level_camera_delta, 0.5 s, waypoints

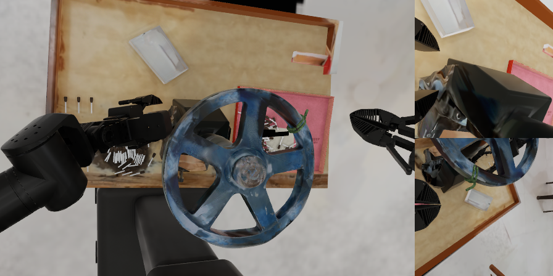R 413 481 -46, -54 78 32, 51 0 86, 0. L 120 799 -54, 64 76 10, 16 0 -99, 53. Camera 905, 28 95 -13, 96 -29 0

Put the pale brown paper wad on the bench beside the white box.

R396475473490470478500 L516494388501520491502
